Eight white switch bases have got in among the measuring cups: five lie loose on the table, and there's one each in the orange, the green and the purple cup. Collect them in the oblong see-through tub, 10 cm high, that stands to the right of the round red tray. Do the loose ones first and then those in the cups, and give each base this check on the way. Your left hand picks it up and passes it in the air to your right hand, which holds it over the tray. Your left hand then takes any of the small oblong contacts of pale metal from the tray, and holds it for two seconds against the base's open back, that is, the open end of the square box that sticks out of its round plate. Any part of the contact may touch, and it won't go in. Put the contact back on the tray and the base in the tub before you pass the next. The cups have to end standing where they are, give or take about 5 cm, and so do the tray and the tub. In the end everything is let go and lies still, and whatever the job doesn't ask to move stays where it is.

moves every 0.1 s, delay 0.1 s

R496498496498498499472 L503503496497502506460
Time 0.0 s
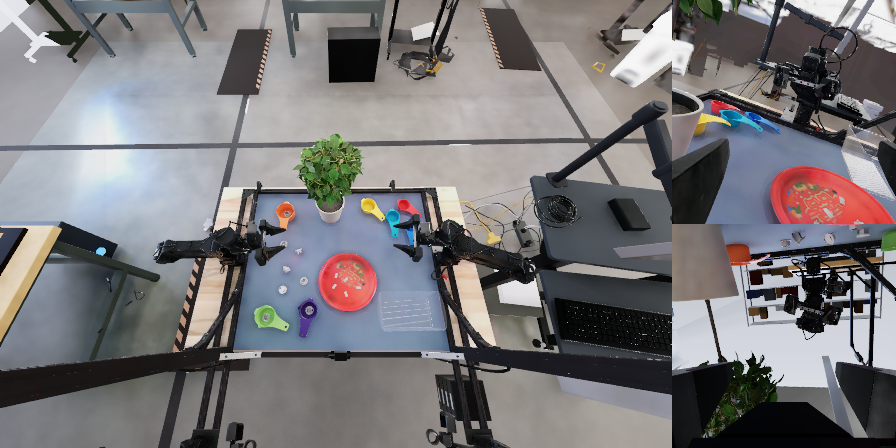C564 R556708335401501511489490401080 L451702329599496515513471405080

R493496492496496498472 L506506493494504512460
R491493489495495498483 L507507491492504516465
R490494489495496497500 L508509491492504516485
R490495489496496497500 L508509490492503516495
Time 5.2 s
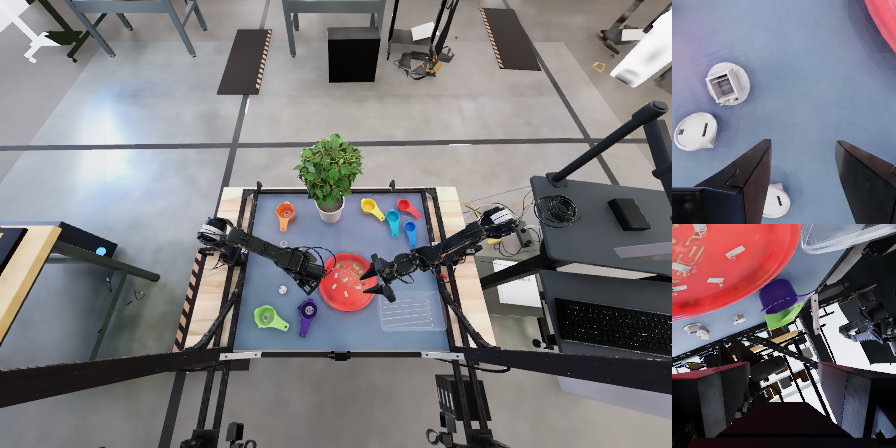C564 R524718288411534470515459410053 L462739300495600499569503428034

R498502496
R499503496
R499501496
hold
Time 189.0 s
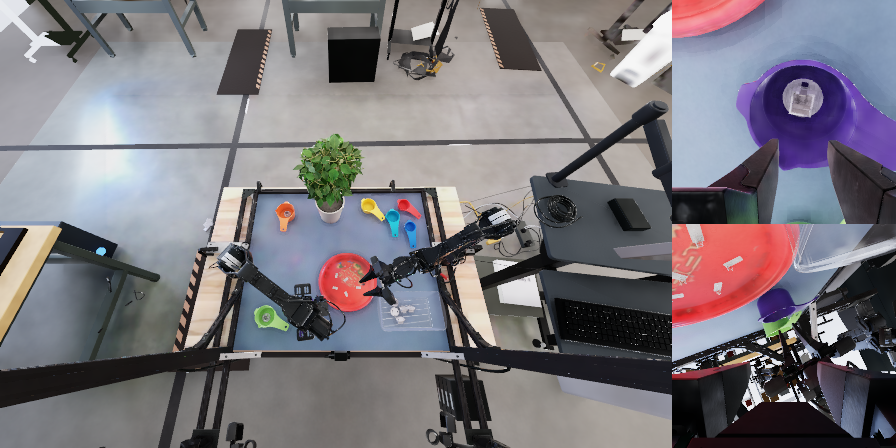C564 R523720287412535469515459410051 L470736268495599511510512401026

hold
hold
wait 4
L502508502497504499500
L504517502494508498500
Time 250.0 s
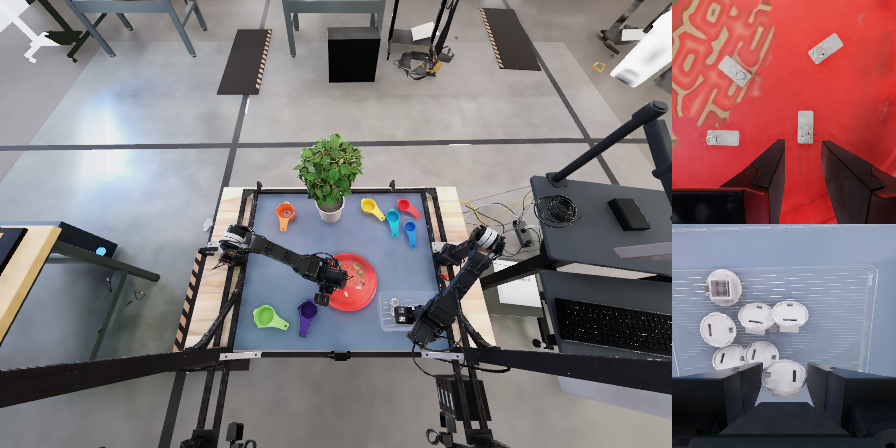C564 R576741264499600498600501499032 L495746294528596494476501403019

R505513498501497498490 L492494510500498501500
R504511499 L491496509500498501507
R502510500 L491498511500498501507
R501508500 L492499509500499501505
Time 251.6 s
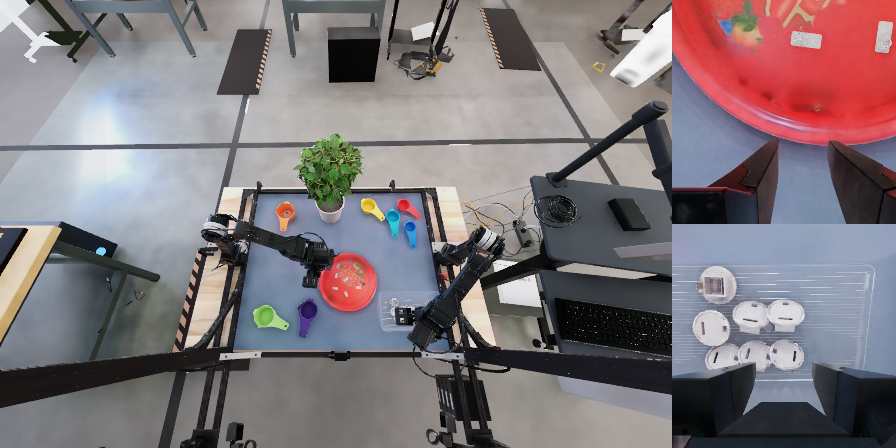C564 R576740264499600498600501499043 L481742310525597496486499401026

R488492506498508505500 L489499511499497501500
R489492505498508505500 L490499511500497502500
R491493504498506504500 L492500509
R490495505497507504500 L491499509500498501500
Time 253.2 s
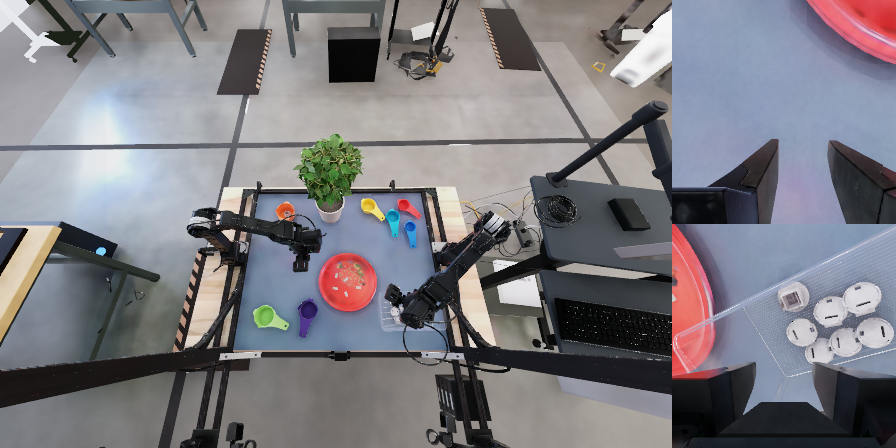C564 R559732271469594487585522452046 L468740325519598498500498400026

R489496505494510505505 L491499509499497501500
R489496505494510505500 L492499508500497501500
R488495506492511506500 L491499509500497501500
R490496506493510505500 L492499509
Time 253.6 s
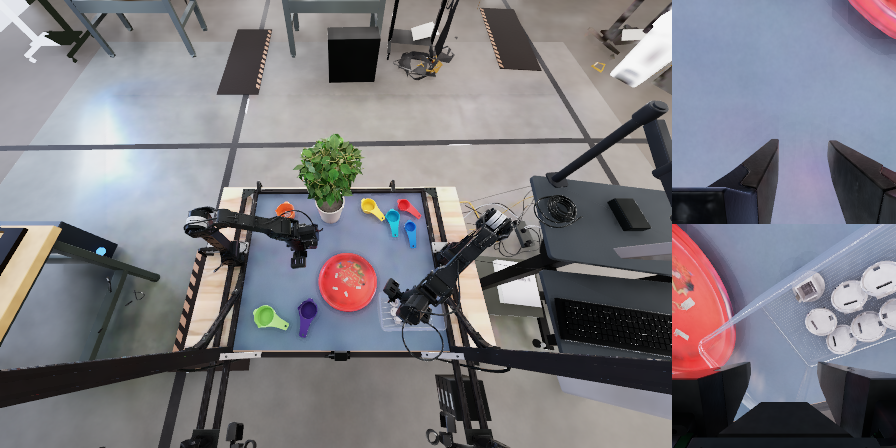C564 R554730273459590484575523438051 L464740329518598498504497400026

R490496505493510505500 L491500509500498501500
R489496505492511506500 L490500510500497502500
R490496505492510505500 L491500509500497501500
R489495505491509505500 L491499509500497501500
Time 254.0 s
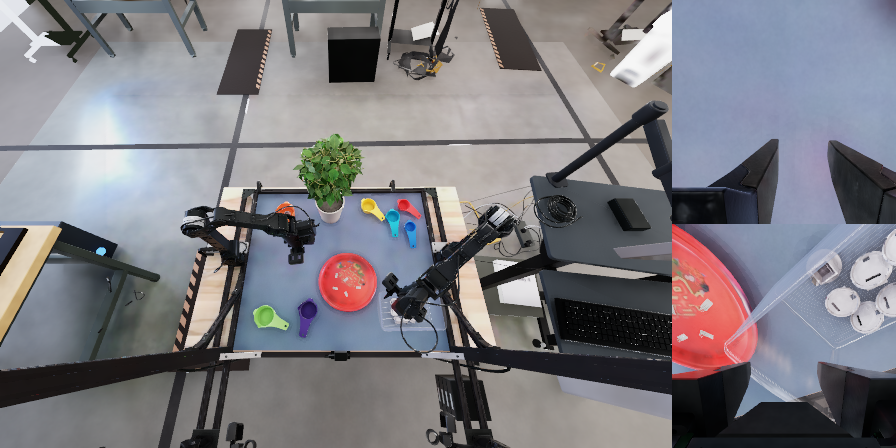C564 R550728275450584481563521425051 L461739333517599499509497400026

R488495506490510505500 L491499510500497501500
R489496505491509505500 L492499509
R490496505491509505500 L491500509500497501500
R489495506490509505500 L491499510500497501500
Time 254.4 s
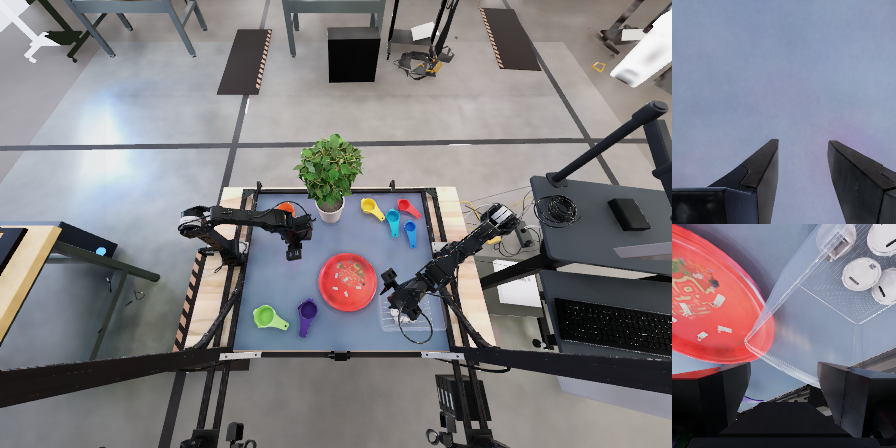C564 R545727277442578478552515416051 L458739336516599499512497401026

R490496505491508504500 L491500509500497502500
R490496504491508504500 L492499509500497501500
R491496504491508504500 L492499509500497501500
R490495505490508504500 L492499509
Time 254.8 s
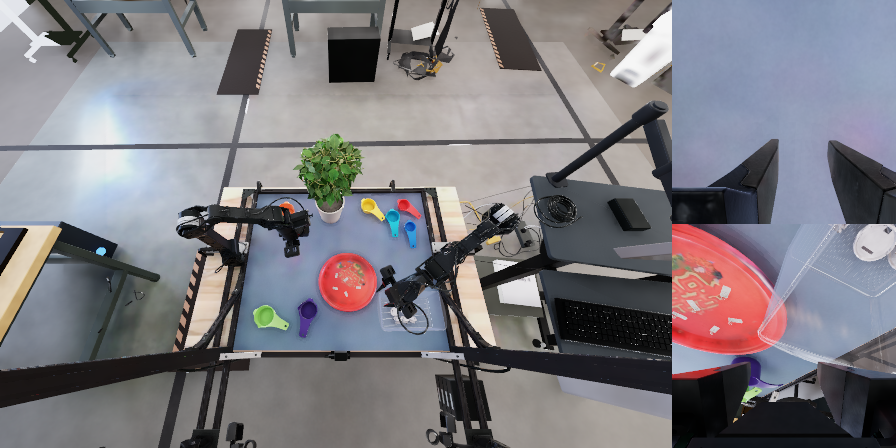C564 R541725279434571476541507409051 L455738340514599500517497401026

R494497503494504503500 L495499505
R495498503495504503500 L495500505500499500500
R494498503494504502500 L495500506500498501500
R492497504493505503500 L494500506500498501500
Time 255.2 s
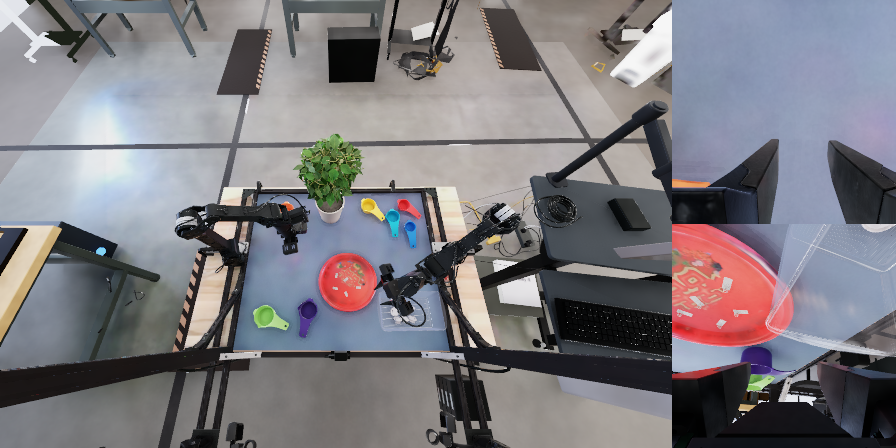C564 R538723280430566474534500406051 L452738342513599500519498402026

R493497504493505502500 L494499506501498501500
R495498502495503502500 L495500504
R496499502496503502500 L496500504
R496499502496503502500 L496500504500499500500
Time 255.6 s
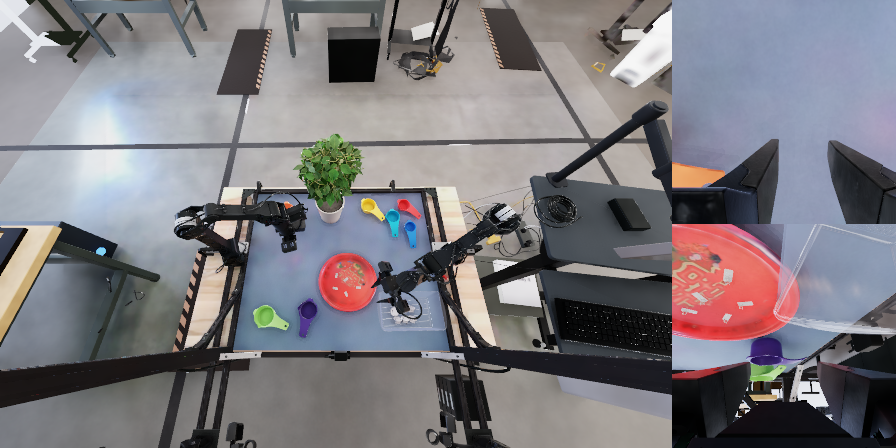C564 R536722281426562473530494405051 L451738344512599501520499402026

R496499503496503501500 L497499504500498500500
R496499502495502501500 L496500504
R496499502495502501500 L497500504
R497499502496502501500 L497499503500499501500
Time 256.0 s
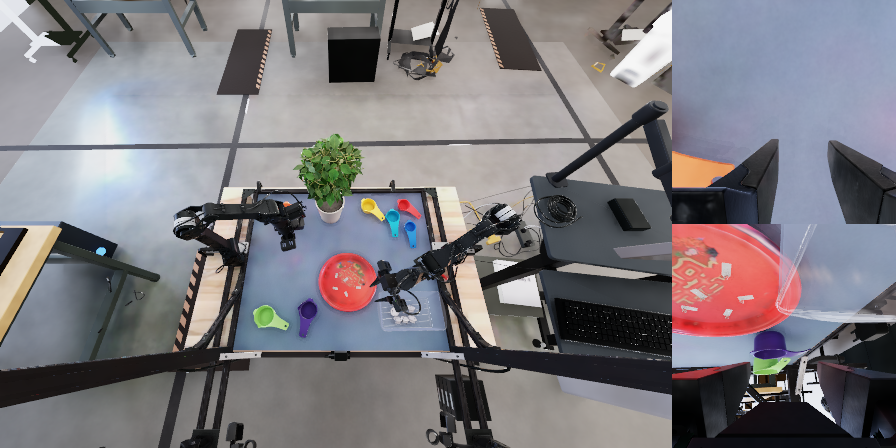C564 R534722282424559472526488404051 L449738346512599501522499403026

R497499502497502501500 L497499503
R496500502497502501500 L497500504
R496500502496502501500 L496500504
R496500502496502501500 L496500503500499500500
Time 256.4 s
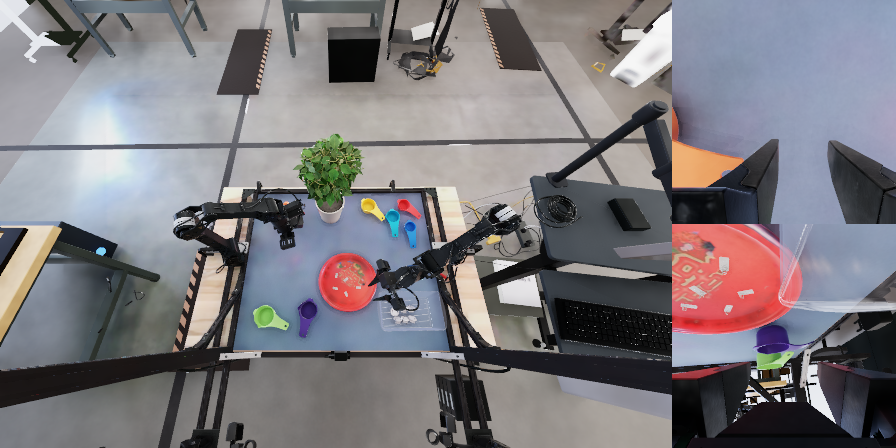C564 R532721283422556472523484404051 L448738347511599501523499403026

R496500502496502501500 L497500503
R496499502496502501500 L497499503500498501500
R498499501497502501500 L498499503
hold
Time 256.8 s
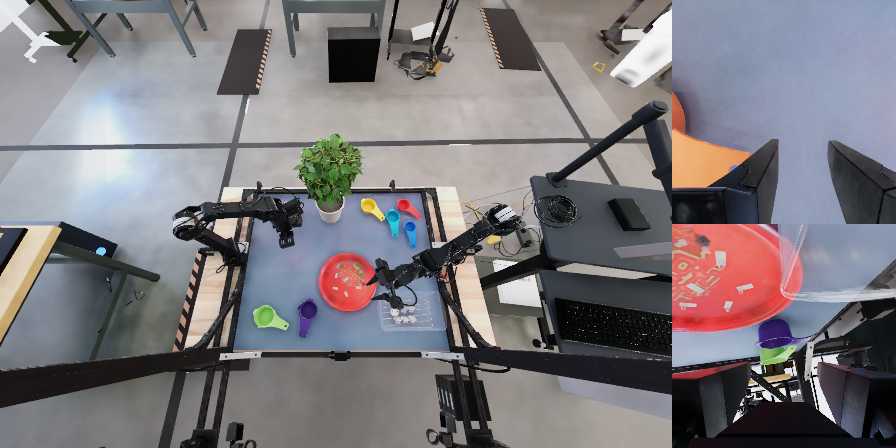C564 R531721283421554471521480404051 L447738348511599501525499403026

hold
hold
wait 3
R495499502496502502500 L496500504500499500500
R490499505491504503500 L492499508500498500500
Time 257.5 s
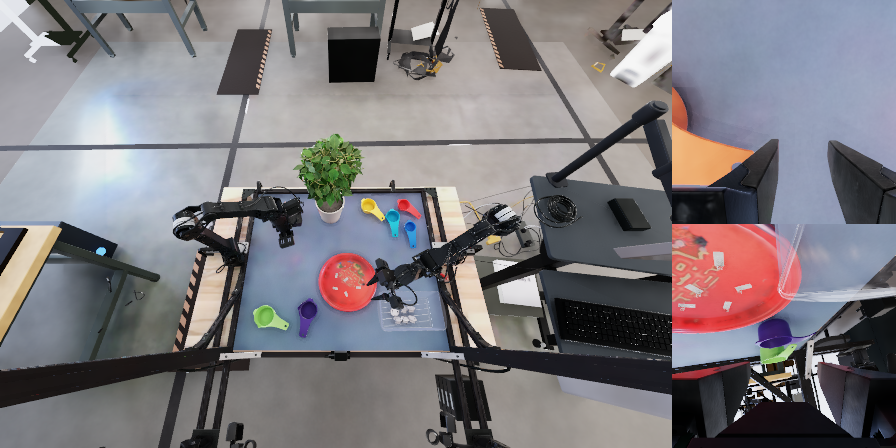C564 R530721284420553472520479404051 L446738349511599502526499403026

R488498506489505503500 L490499512500497501500
R493499503493503502500 L493500507
R495499502494503502500 L494499507500498501500
R495500502492503502500 L491500509500497501500
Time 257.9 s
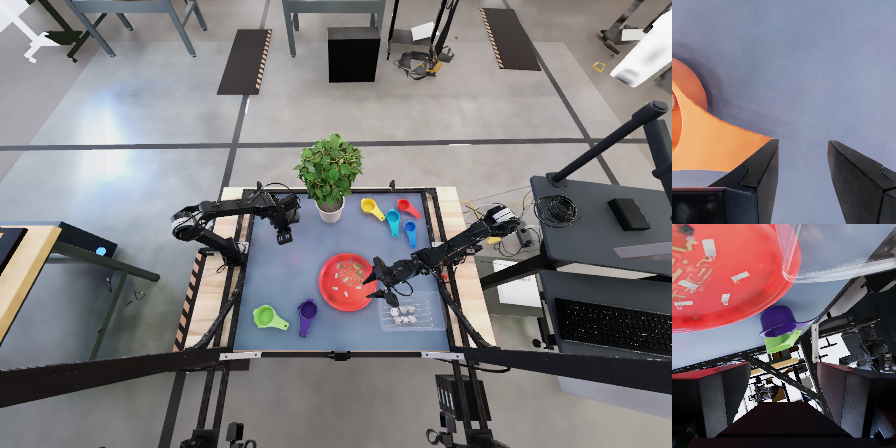C564 R527720285417546470516468406051 L443737352509600502529499404026

R494500503490504503500 L489499512501496501500
R495500502492503502500 L492499510
R497500501495502502500 L493499509500498501500
R498500501496501501500 L492499511500498500500
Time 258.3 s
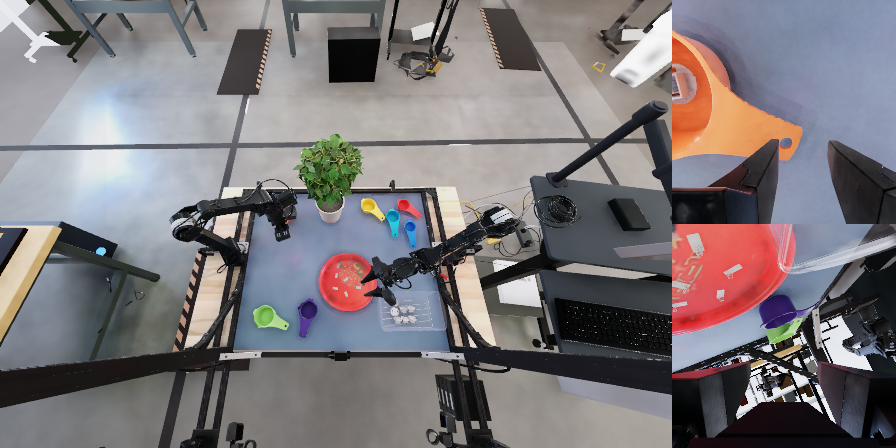C564 R525720286414540470512458410051 L440737356508600503532500405026

R498501501496501501500 L491499513500497500500
R498500501496501501500 L492498513501497501500
R498500501496502501500 L492498512501497501500
R498500501496502501500 L492499512500497501500
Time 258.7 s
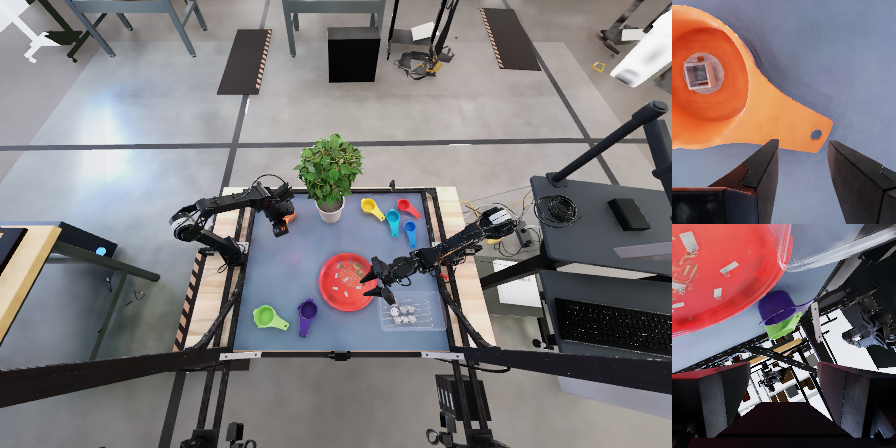C564 R524720287412537469512454412051 L437736361507600504537501407026

R498501501496501501500 L491499512
R498500501496501501500 L492499512500498501500
L495499508
L499500508501498500500
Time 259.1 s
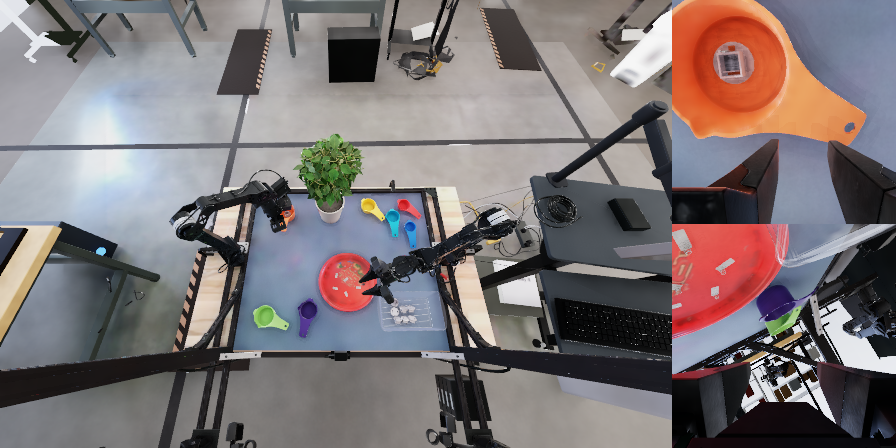C564 R523720287411534469510449414051 L434736365506600503539501408026

L501500510
L501500512500498501500
L501499512500498501500
L501500510500498500500
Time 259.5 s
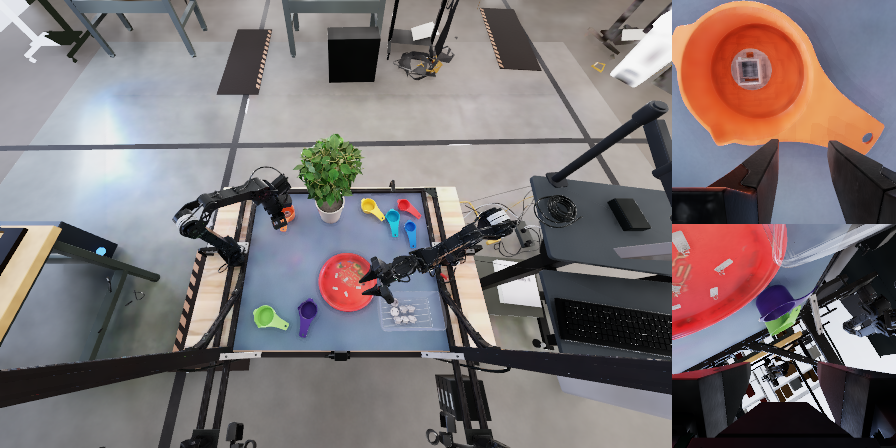C564 R523720287411535469510450414051 L434736369505600504541501409026

L501500509
L501500507500499501500
L501499507
L501500506501499500500
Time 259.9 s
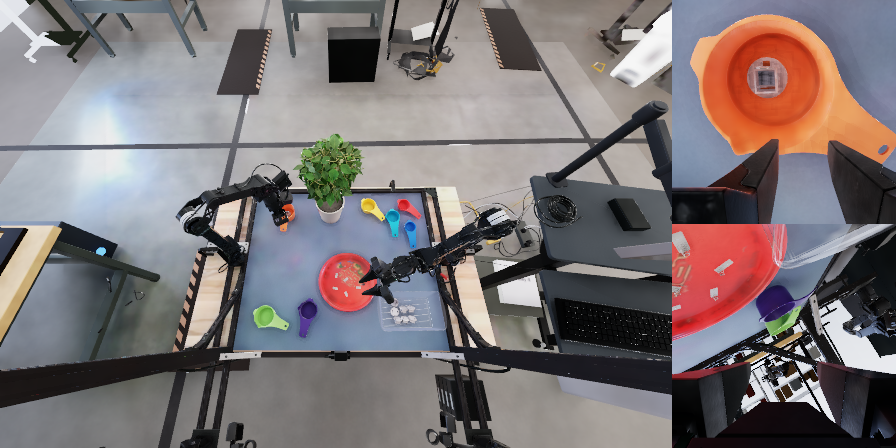C564 R523720287411535469510450414051 L435736372505600504543502410026

L500500506501498500500
L500500505
L501500505
L502500505500498501500
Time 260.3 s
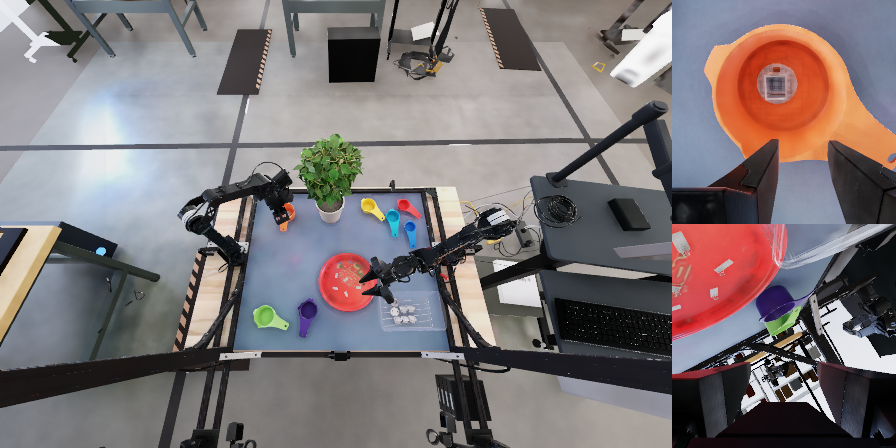C564 R523720287411535469510450414051 L435736375505600505544502410026

L502500505
L502500505
L501500504500499500500
L501500505500498500500
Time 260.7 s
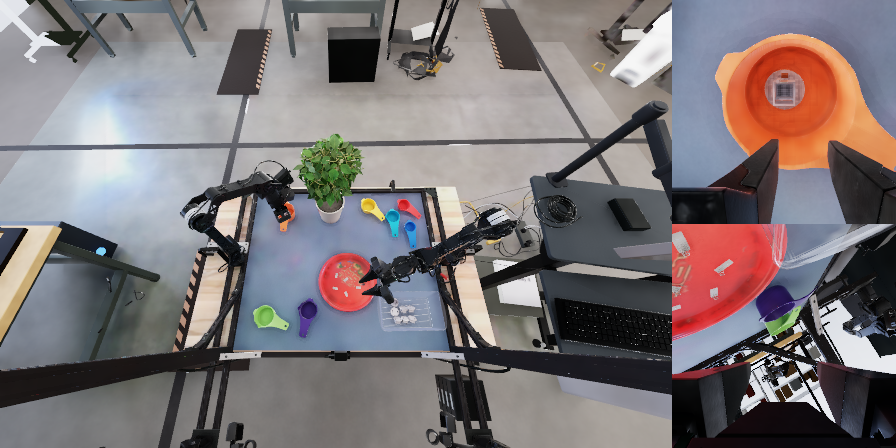C564 R523720287411535469510450414051 L436736377504600505546503411026

L501500505
L501500505500498501500
L501500504
L501500502
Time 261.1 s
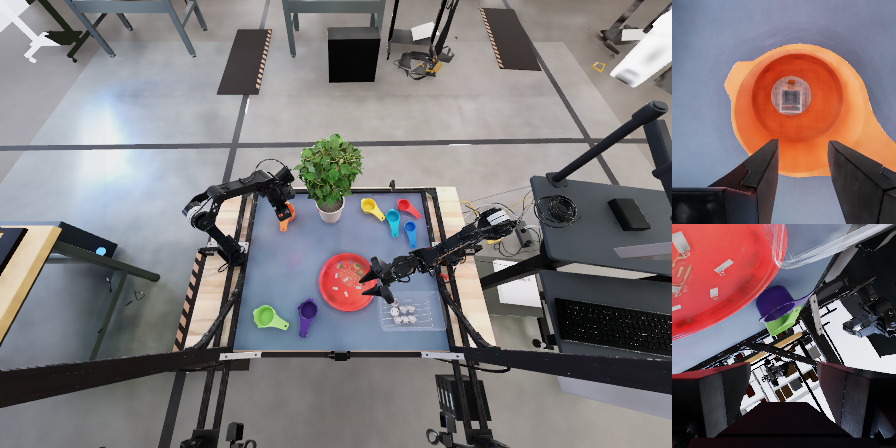C564 R523720287411535469510450414051 L436737378503600505548503412026

hold
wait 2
L501508503502500499500
L503516506503501497500
L504523506502501497500
